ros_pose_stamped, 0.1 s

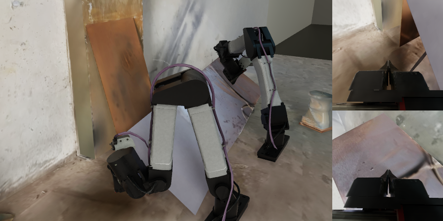R 334 -647 94, -12 -74 -66, -73 51 -44, 0. L 339 262 44, 82 -54 -20, -55 -84 2, 0. Camera -260 922 631, 50 -78 -39, -84 -54 -1
right_pose: {position: {x: 0.3344, y: -0.6469, z: 0.0944}, orientation: {x: 0.347, y: -0.843, z: 0.351, w: 0.213}}
right_gripper: {position: 0.0000}
left_pose: {position: {x: 0.3387, y: 0.2625, z: 0.0436}, orientation: {x: 0.745, y: -0.215, z: 0.602, w: 0.188}}
left_gripper: {position: 0.0000}

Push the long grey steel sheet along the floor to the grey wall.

right_pose: {position: {x: 0.3608, y: -0.6363, z: 0.0788}, orientation: {x: 0.370, y: -0.846, z: 0.347, w: 0.167}}
left_pose: {position: {x: 0.3298, y: 0.2305, z: 0.0479}, orientation: {x: 0.721, y: -0.261, z: 0.603, w: 0.220}}
